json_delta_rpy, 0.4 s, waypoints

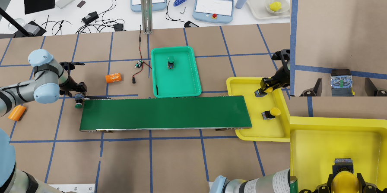R 520 -558 94, 0 0 -100, 1 -100 0, 40. L 547 387 42, 0 0 -100, 12 -99 0, 71. Camera 184 -18 792, 41 5 -91, -1 -100 -6

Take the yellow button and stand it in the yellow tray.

{"right": {"position": {"x": 0.0, "y": 0.0, "z": -10.0}, "rotation": {"roll": -0.1, "pitch": -0.1, "yaw": -0.1}, "grip": 0.01}, "left": {"position": {"x": 0.0, "y": 0.0, "z": -10.0}}}
